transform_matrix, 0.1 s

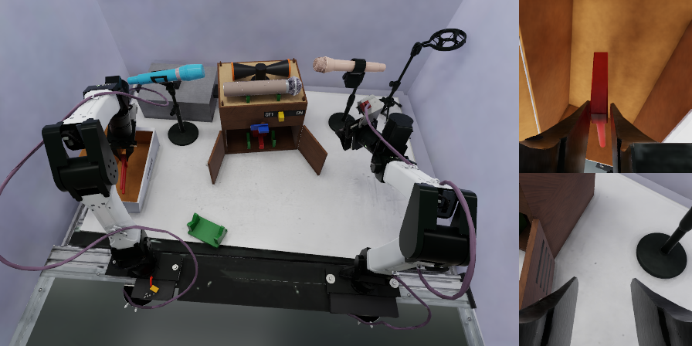R 420 -256 179, 84 48 -24, 52 -85 10, 46. L 312 436 106, 8 29 -95, 21 -94 -26, 14. Camera -188 -13 849, 53 2 -85, 7 -100 2
right matrix: 0.157 0.516 0.842 0.420 0.209 -0.851 0.482 -0.256 0.965 0.100 -0.241 0.179; gripper: 0.046
left matrix: 0.974 0.214 0.078 0.312 0.184 -0.940 0.286 0.436 0.135 -0.265 -0.955 0.106; gripper: 0.014

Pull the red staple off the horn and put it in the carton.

right matrix: 0.160 0.516 0.842 0.420 0.209 -0.851 0.482 -0.256 0.965 0.099 -0.243 0.179
left matrix: 0.980 0.199 0.020 0.294 0.188 -0.950 0.249 0.434 0.069 -0.241 -0.968 0.086; gripper: 0.000
